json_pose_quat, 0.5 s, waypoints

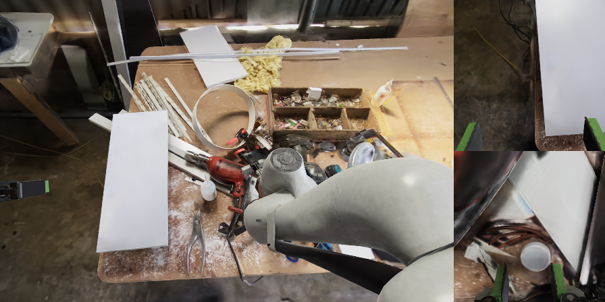R 385 -174 29, -1 0 -100, 44 -90 -1, 40. L 348 367 381, 46 0 -89, 2 -100 1, 88. Camera 132 -32 886, 48 -2 -88, -5 -100 0
{"right": {"position": [0.385, -0.174, 0.029], "rotation": [0.002, -0.974, -0.225, 0.005], "gripper": 0.040}, "left": {"position": [0.348, 0.367, 0.381], "rotation": [0.002, 0.972, 0.011, 0.236], "gripper": 0.088}}

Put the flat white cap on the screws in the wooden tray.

{"right": {"position": [0.396, -0.174, 0.017], "rotation": [-0.003, -0.972, -0.234, 0.000]}}
